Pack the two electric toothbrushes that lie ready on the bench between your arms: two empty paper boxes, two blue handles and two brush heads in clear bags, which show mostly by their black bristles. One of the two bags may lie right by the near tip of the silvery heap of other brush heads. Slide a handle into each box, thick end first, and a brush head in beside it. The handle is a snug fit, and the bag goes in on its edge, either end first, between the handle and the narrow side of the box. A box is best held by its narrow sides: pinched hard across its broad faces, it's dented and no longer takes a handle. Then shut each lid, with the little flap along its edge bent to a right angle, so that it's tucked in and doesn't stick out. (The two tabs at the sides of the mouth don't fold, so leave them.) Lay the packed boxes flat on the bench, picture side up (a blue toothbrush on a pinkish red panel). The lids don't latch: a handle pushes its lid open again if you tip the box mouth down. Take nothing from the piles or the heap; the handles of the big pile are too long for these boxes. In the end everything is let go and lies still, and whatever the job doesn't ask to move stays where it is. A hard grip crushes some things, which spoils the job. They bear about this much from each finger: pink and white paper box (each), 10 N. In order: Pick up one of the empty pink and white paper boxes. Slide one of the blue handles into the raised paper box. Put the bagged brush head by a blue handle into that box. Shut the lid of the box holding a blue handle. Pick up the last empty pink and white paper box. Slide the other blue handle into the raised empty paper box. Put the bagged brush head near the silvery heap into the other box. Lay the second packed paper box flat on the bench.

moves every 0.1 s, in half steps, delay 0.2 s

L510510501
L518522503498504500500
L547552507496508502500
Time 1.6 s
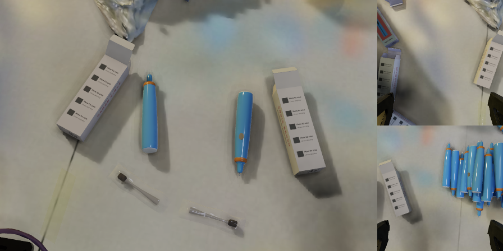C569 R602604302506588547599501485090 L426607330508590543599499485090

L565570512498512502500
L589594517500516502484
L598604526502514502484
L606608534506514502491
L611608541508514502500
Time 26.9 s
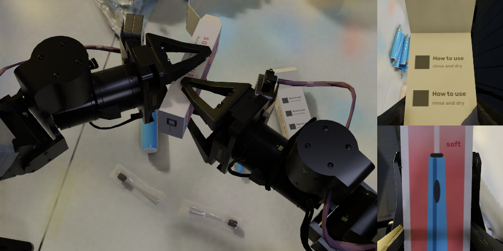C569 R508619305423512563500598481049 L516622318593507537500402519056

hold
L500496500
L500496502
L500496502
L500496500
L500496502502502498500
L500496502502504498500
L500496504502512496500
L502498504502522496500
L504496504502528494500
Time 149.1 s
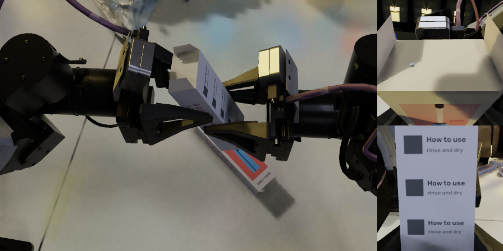C569 R516617299402516508509509599049 L516609300599488492491492401049

hold
hold
hold
hold
hold
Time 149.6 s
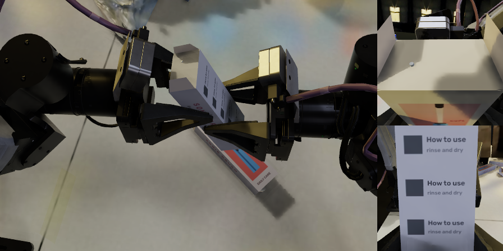C569 R516617300402516508509509599049 L516609300599487492491492401049

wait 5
R500500500498500500527
R500500500498500500527
R500500500498500500515
L500504502
L500506502
L500506502
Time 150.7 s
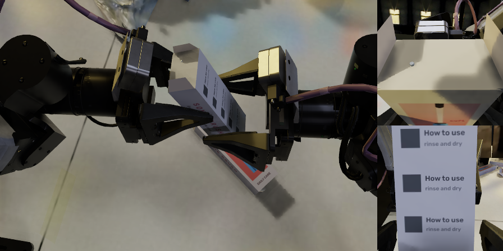C569 R516617299402516507509509599075 L516608300599486492491493401049

R504500500 L500504502
R506500502 L500504502
R530496500 L500504502
R554494497 L500504502
R572486496 L498508500500498504500
R577478489 L496510500502496506500
R567472486506494502500 L488528497511488513500
R559470484504494502500 L480542493517480523500
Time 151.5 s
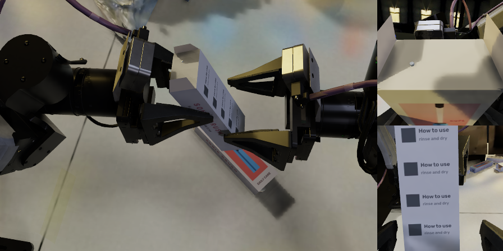C569 R524617300402516509511511599075 L516609300599487492491491401049

R549474481502492502500 L471564490530476538500
R545476479500492502500 L469582490537476550500
R535484480498492502500 L466604494546478565500
R527492478496494502500 L464626494549482579500
R517498475496496502500 L457636491556492593500
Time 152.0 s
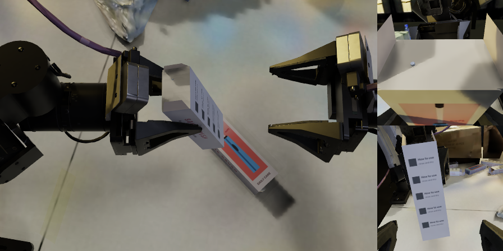C569 R535611301402516510511507599075 L512614298600503504503506400049

R511496479 L453632491562502600500
R505492486 L451616491568516602500
R503490490 L447610491568526604500
R504490494 L443606491566538604500
R504488496 L443604491562546604500
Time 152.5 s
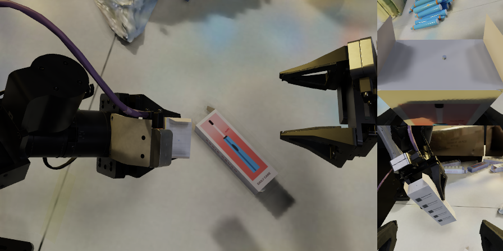C569 R537611299402517508509508599075 L506635296585550516493541409049

R504490498 L441598492558554603500
R502492498 L443586491554560601500
L444576493550566597500
L446570495546568595500
L446566497540572592500
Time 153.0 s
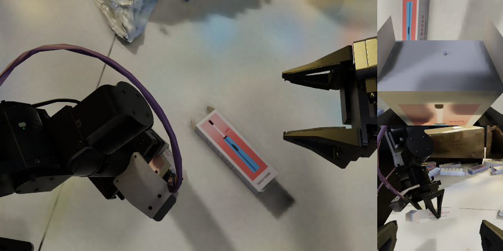C569 R538610299401515508509508599075 L499653293547586521438549438049

L446562497535572590500
L452554499529564578500
L458548501522556567500
L468552502515538547500
L474560504508524532500
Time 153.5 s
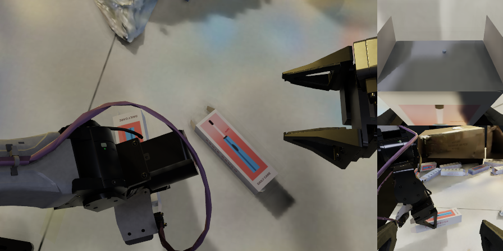C569 R538610299401515507509508599075 L493667292509595530403515482049

L482554501503514518500
L484550499501508512500
L486532497500504508500
L488520497500502506500
L486512495498502508500
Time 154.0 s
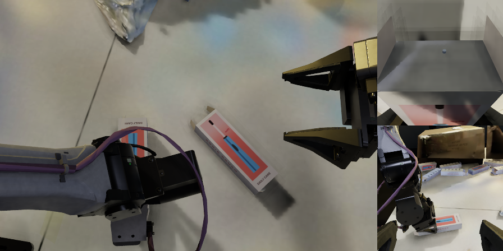C569 R538610299401515507509508599075 L490676293500594535400502495049

L482512493499502510500
L480512493497502510500
L480512493497502510500
L480510493497502510500
L484508493498502508500
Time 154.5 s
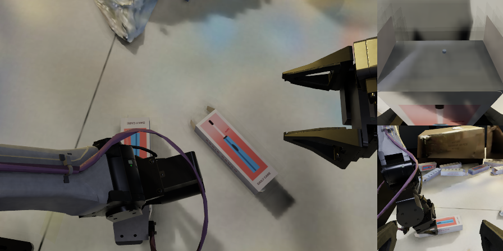C569 R538610299401515507509508599075 L491677293501594535400503495049

L490504495
L492502496
L494500498
hold
hold
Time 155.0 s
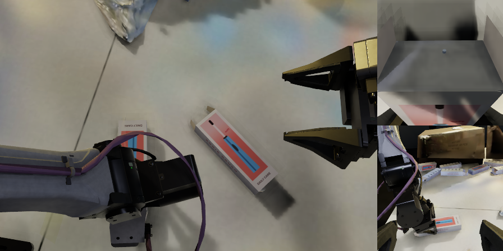C569 R538610299401515507509508599075 L490678292498594535400500496049

hold
hold
hold
L500500500500500500523
L500500500500500500523
L500500500498500500513
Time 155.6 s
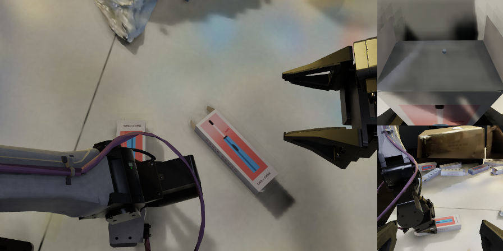C569 R538610299401515507509508599075 L489678292498594535400499496054

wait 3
L502494498
L504486498
L504462494
L508440492
L513412489500498494500
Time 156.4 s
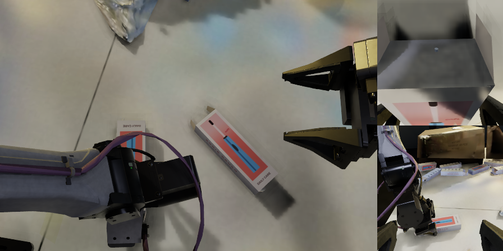C569 R538610299401515507509508599075 L488678292496594535400497496071

L513398487502498492500
L505394490
L495394490
L492414494
L492434494
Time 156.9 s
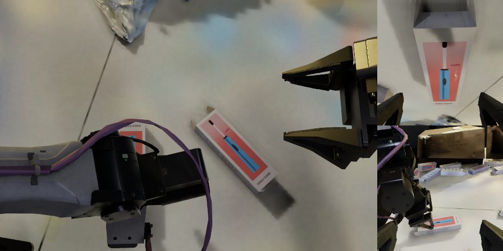C569 R538610299401515507509508599075 L490662291499594535400499497071

L490460495
L494476494
L500482498
L506482500500498494500
L510480499502498492500
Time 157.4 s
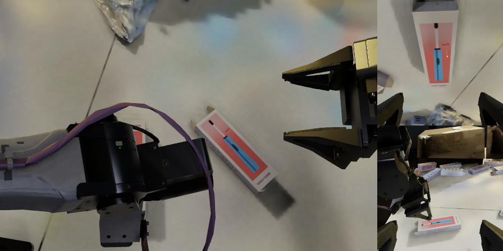C569 R538610299401515507509508599075 L489654290495594534400496497071

L510480499502498492500
L510484499502498492500
L506490500
L504496500
hold
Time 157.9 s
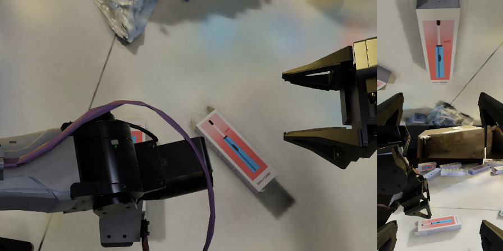C569 R538610299401515507509508599075 L489652290497594535400498496071

hold
hold
hold
hold
hold
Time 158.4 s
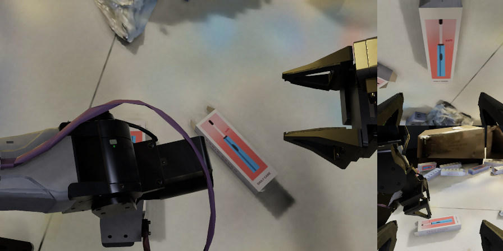C569 R538610299401515507509508599075 L490652290498594535400499496071

hold
hold
hold
hold
hold
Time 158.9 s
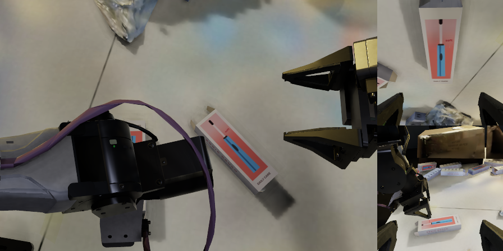C569 R538610299401515507509508599075 L490652290498594535400499496071

hold
hold
hold
hold
hold
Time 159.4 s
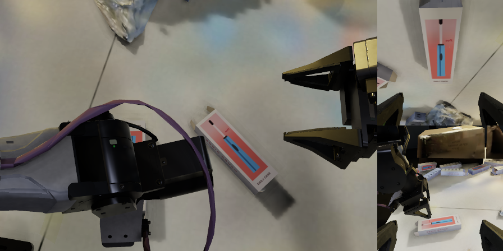C569 R538610299401515507509508599075 L490652290498594535400499496071

done
